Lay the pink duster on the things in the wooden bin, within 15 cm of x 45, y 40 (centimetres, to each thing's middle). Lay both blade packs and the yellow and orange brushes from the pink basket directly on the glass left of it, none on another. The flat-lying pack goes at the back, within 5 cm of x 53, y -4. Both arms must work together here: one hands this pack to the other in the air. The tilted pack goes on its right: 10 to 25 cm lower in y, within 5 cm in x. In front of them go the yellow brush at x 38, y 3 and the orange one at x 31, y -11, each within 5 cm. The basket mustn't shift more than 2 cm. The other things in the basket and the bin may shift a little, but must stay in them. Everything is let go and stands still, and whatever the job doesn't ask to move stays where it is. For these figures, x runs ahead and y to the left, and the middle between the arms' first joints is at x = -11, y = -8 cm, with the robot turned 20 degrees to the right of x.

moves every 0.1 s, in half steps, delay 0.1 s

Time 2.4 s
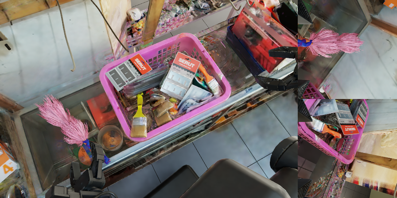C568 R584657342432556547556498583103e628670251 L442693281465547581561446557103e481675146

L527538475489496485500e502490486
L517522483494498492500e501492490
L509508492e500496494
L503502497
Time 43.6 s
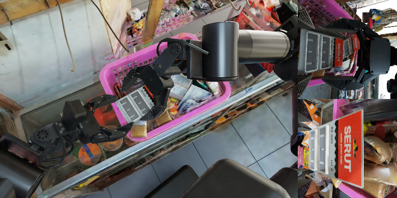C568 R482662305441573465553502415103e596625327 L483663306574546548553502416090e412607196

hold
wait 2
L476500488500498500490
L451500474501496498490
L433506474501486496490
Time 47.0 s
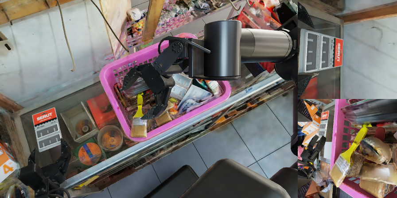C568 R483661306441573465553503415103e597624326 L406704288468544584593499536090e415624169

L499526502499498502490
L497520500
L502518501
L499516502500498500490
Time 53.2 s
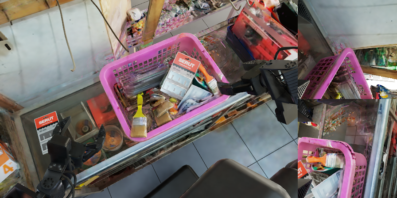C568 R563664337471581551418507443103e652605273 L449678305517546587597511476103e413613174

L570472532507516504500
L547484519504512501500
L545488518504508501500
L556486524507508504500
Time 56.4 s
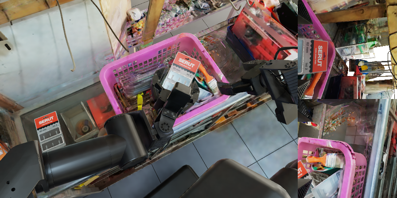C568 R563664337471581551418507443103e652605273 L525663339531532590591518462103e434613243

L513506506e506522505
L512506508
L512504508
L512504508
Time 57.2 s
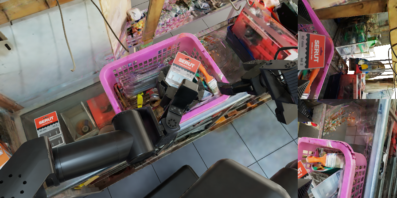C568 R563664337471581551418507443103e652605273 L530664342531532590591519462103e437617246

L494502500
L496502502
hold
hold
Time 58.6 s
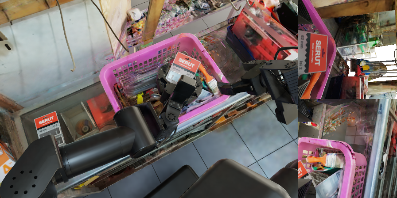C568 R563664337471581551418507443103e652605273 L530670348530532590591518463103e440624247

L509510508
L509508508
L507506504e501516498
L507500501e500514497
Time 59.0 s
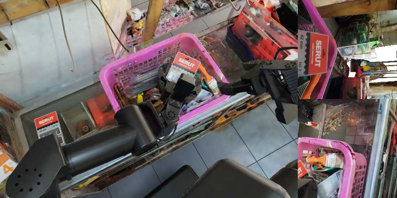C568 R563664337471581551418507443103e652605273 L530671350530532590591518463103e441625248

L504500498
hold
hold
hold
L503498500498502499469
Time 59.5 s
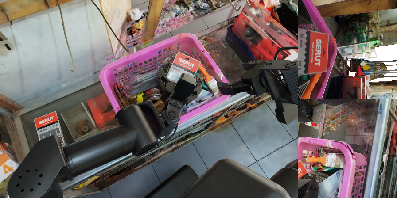C568 R563664337471581551418507443103e652605273 L531672350531532590591518462103e441627247

L503500500498502499469
L499500502500500500473
L499500502500500500483
L499500502500500500483
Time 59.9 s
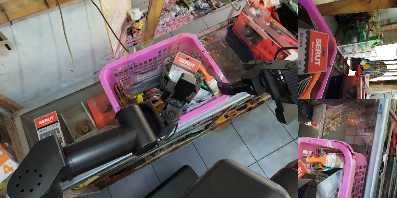C568 R563664337471581551418507443103e652605273 L531671350532533589591517462090e441626247

L500500500500500500483
L505454510
L510408519501502498490
L513416516506502500490
L510462503
L508500497
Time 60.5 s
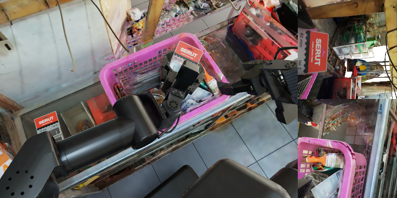C568 R563664337471581551418507443103e652605273 L531660353531532589591517462090e441621248

L507500498
L505498497
L504498498
L504500498
hold
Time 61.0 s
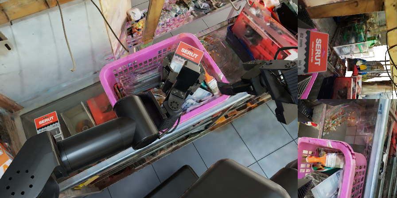C568 R563664337471581551418507443103e652605273 L532660352532532589591517462090e441621248

hold
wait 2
L477490493498498499490
L451480487497494497490
L425486486497490497490
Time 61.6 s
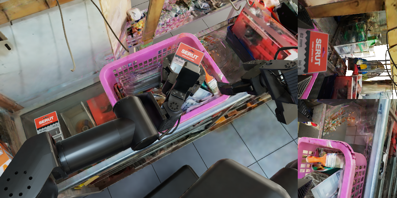C568 R563664337471581551418507443103e652605273 L532660351532533589591516461090e440620248

L420496486497490497490
L419506483494490498490
L444504489496494499490
L445504487496494499490
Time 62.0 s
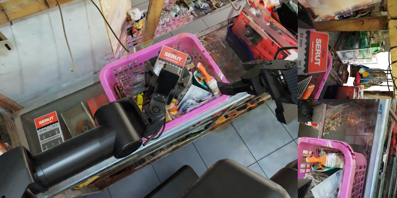C568 R563664337471581551418507443103e652605273 L516659348527535590593513467090e431618240

L435506484497492497490
L418508482495490496490
L442506487497492497490
L444506486497492497490
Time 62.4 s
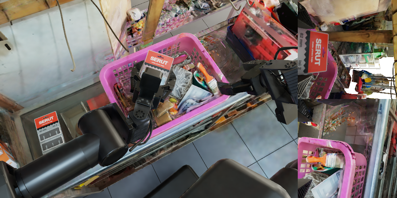C568 R563664337471581551418507443103e652605273 L505660344523537590595511471090e425618232

L436508482495492496490
L419510481495488496490
L442504487497490497490
L446504486495492496490
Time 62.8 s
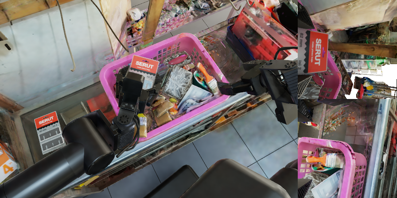C568 R563664337471581551418507443103e652605273 L493662341519539590597508477090e420618224

L436506482495490496490
L420508479497486495490
L445506484497490495490
L446508483497490495490
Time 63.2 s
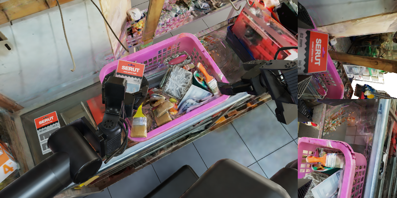C568 R563664337471581551418507443103e652605273 L481663338514541590598505483090e417618217

L437510478495490493490
L423512476494486492490
L443510483497490495490
L448512484497490495490
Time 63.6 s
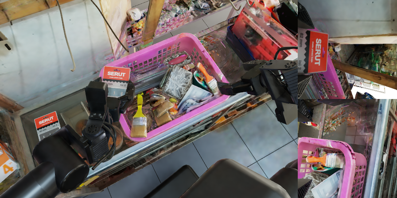C568 R563664337471581551418507443103e652605273 L470665334509543590600500490090e414618209

L438518481495486493490
L425522477494482492490
L448516484497488495490
L449522488495488496490
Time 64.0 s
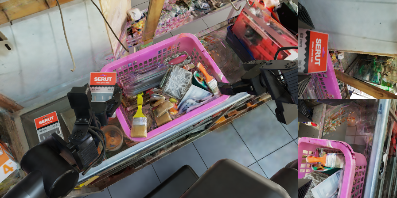C568 R563664337471581551418507443103e652605273 L459668331503546589600496499090e413618202

L441532489491486495490
L427540487491482495490
L447526491494488498490
L453534494491488498490e498496499
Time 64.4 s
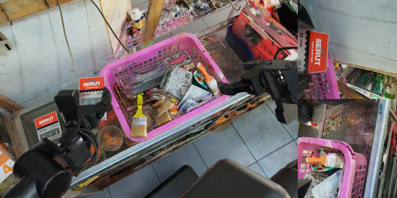C568 R563664337471581551418507443103e652605273 L450672329498549587600493507090e412619199

L446544498490484499490
L438550499490482499490
L460534500493488499490
L463542500492488501490
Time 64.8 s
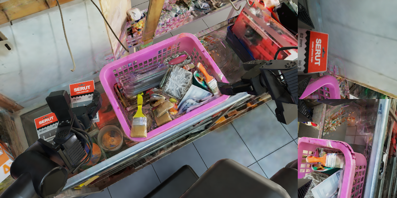C568 R563664337471581551418507443103e652605273 L439681328489555583598493518090e413620200

L459552504489486501490
L452562504486484501490
L468542504492490501490
L470544504492490501490
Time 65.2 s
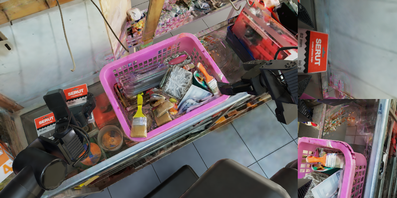C568 R563664337471581551418507443103e652605273 L431690329481561577596495528090e413622204

L462556504490488499490
L459562504489488501490
L472546502492490501490
L486542501494494500490
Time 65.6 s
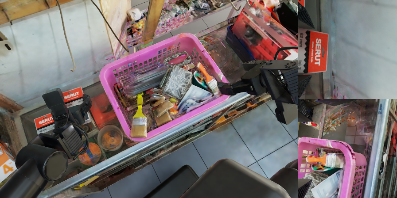C568 R563664337471581551418507443103e652605273 L424699329476565572594497535090e415624208

L490542502
L490542499497498500490
L493534499
L496526499498498499490
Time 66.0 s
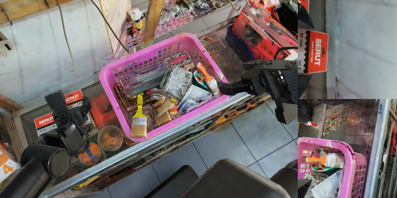C568 R563664337471581551418507443103e652605273 L421707330473567569593499538090e416627211

L496522499
L496518499
L497518500499498502490
L497518500e504500511
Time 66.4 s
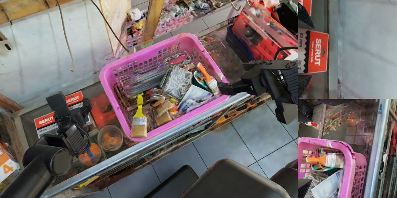C568 R563664337471581551418507443103e652605273 L421710330473568569592498538090e416628211

L497518500
L494510500
L496502502
hold
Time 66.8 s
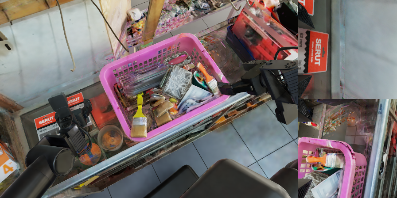C568 R563664337471581551418507443103e652605273 L421713330472568568592499539090e417629213

hold
hold
L499500502498500499514
L499498502498500499514
L497498500500500500512
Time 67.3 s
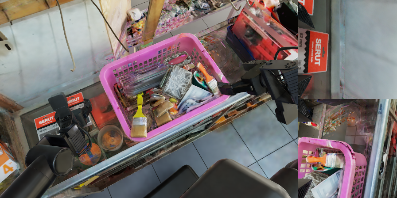C568 R563664337471581551418507443103e652605273 L420714330472568568592499539093e417629213

L500498500500500500506
L504474493
L507450485
L521420476
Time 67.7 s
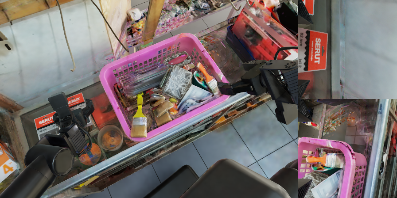C568 R563664337471581551418507443103e652605273 L421712329472568567592499539103e417628213

L537408466500500497500
L558408460
L563412457501500496500
L573420455498502493500
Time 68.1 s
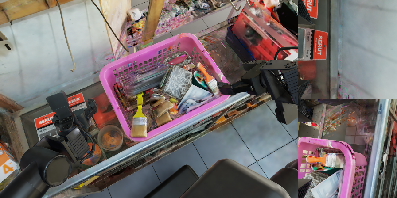C568 R563664337471581551418507443103e652605273 L428697323473569567592498539103e414621206

L572422456497502495500
L579426460496504499500
L586434461493508499500
L583454468489510501500
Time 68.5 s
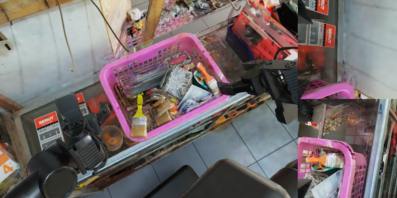C568 R563664337471581551418507443103e652605273 L446681313476573564592496539103e413615203

L576468479489512504500e508464536
L575478483488514505500e512462544
L546484489492508503500
L546486489493510502500
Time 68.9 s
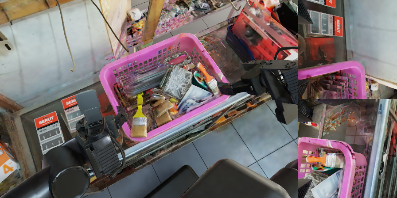C568 R563664337471581551418507443103e652605273 L460676308479578560595500532103e414609209

L558486481487514502500
L575482480486518504500
L546484492493512502500
L546482489494516500500e511462518
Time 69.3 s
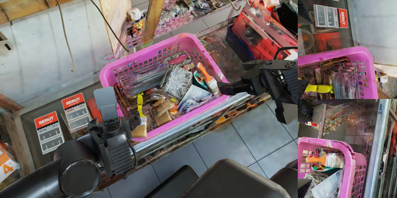C568 R563664337471581551418507443103e652605273 L469674305482582555597504525103e416606215

L551478481493518499500e514456515
L553472482494518500500
L544478485494516500500
L538490490496514499500
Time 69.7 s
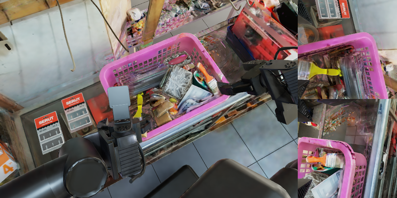C568 R563664337471581551418507443103e652605273 L479670302489584553599504515103e418599218

L532498493496512499500
L525502495496510499500
L521500497498508499500
L517500496498506499500e506486505
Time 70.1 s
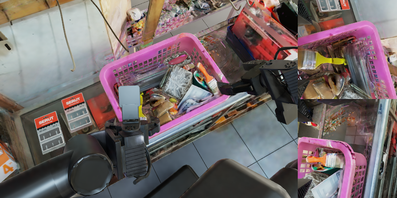C568 R563664337471581551418507443103e652605273 L486669300494586551600503506103e420597221

L517502496497506500500e508486507
L515502495497506500500
L515502495497506500500
L511502496497506500500
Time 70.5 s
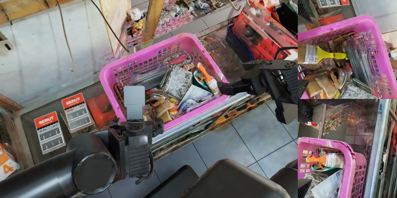C568 R563664337471581551418507443103e652605273 L489670300497587550600503502103e421596222

L507500498
hold
hold
hold
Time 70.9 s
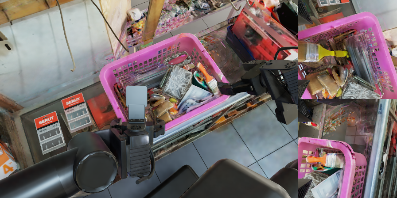C568 R563664337471581551418507443103e652605273 L490670299497587549600503500103e422596223

R494510500500500500460 L500506503500500500463
R487520500500500500460 L500512506500500500463
R484528497500500500460 L502518507500500500467
R483530496500500500474 L502518507500500500482
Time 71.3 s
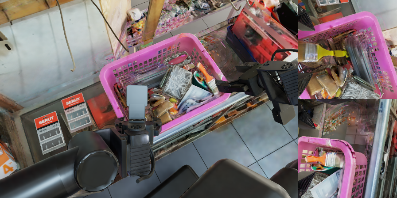C568 R562666337471581552418507443082e652605274 L490670300497587550600503500084e422596223

R484528494498500499489 L500518506
R485526495 L499516504
R487524497 L500516503
R493516496 L500512503
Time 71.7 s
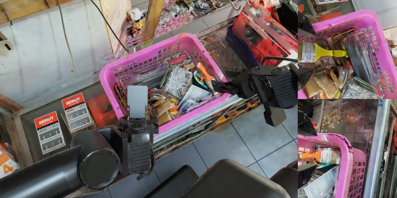C568 R559671337472580552418508444057e651606277 L490673301497587550600503500066e422597224

R494514498 L500510503
R495514503 L500510503
R493516502 L500512503
R493516502 L500512503
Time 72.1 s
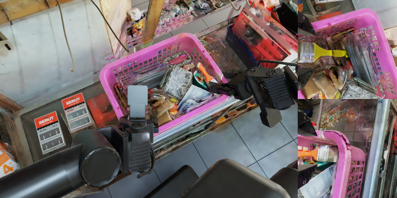C568 R558674337472581552418508443057e650606280 L490675302497587550600503500066e422598225

R495514503 L500510503
R496514505 L502510501
R496512505 L502510501
R496512502 L500508500
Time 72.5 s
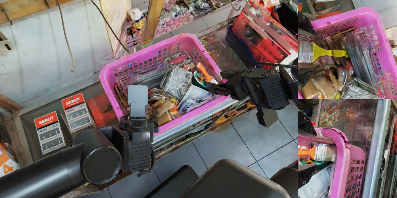C568 R557676338472581552418508443057e650606282 L490677303497587550600503500066e423599226

R496510502 L499508502
R497508503 L499506502
R497508503 L500506500
R499508502 L502506501
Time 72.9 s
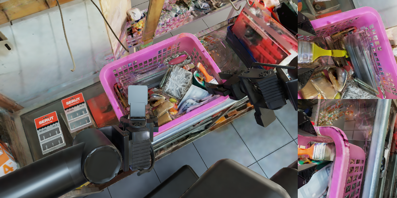C568 R556678338472581552418508443057e649607283 L490677303497587550600503500066e423600226

R499508502 L502508501
R499506502 L500506500
R497506500 L500506500
R497506500 L500506500
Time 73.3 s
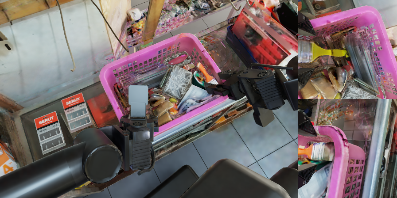C568 R556679339472581552418508443057e649607284 L490678304497587550600503500066e423600227

R499506502 L500506500
R497506503 L500506500
R497506503 L500504500
R499506502 L500506500
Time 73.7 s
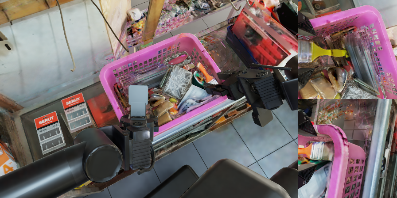C568 R555679339472581552418508443057e649607284 L490679304497587550600503500066e423600227

R499506502 L500506500
R497508500 L500506500
R497506500 L500504500
R500504500
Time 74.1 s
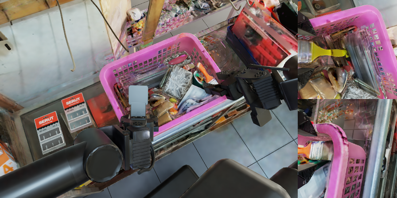C568 R555680339472581552418508443057e648607285 L490679304497587550600503500066e423601227

hold
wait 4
R500502500500498500462 L500500500502500501460
R498502499500498500462 L500500500502500501460
R501500498500500500470 L501502498500502500468
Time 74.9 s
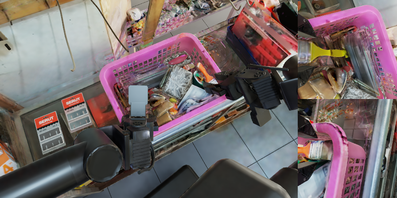C568 R554681339471581552418507443042e648607285 L490679305497586550600503500051e423601227

R502500501500500500484 L501502498500502500482
R500500500500500500484 L500500500500500500482
R500500500500500500484 L498500499500500500482
R499488502 L498490499
R499476502 L500480500
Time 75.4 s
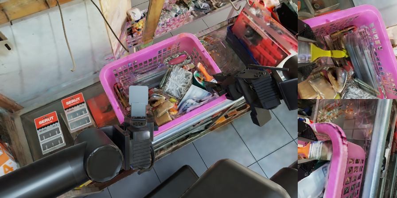C568 R555681339471581552418508443035e648607285 L490679304497586550600503500044e423601227

R498466506 L499474502
R495464509 L496470505
R495470509 L496474505
R493470508 L496474505
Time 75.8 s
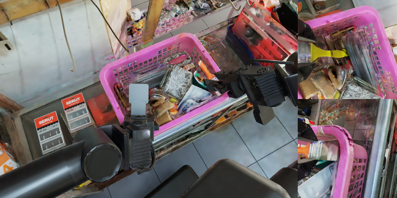C568 R555676339472581551418507443035e648607285 L491676304498587550600503499044e423598227

R495468506 L496472505
R495464509 L495468506
R496464507 L495468506
R495470506503498503490 L495472506
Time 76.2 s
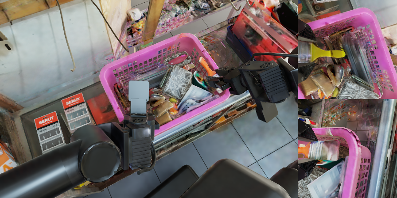C568 R554671340472582551418507443035e648607286 L491672303498587549600503499044e423596226

R495482506 L495482506
R499492504 L495490506
R500496503 L495496506
R500496503 L496496505
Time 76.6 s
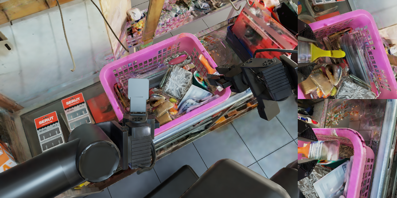C568 R553668340471581551419507442035e648607286 L491669304498587550600503499044e423595225

R499496502 L496496505
R499496502 L497496503
R500496503 L497496503
hold
hold
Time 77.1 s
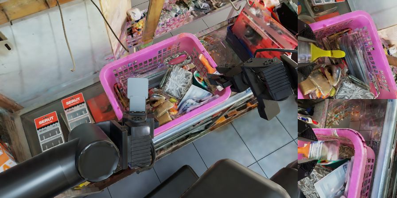C568 R553668340471581551419507442035e648607286 L490669304498586550600503499044e423595225

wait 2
L479492490506506500490
L458484482513510498490
L440494472515512495490
L435508468516512493490
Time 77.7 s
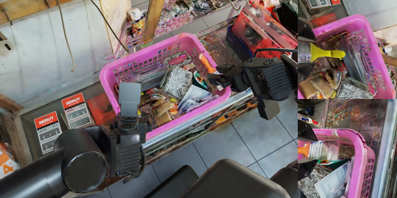C568 R553668340471581551419507442035e648607286 L485667303501583556600503494044e419596216

L431518464516512493490
L454516471510508495490
L454518471507506495490
L450518470512514495490
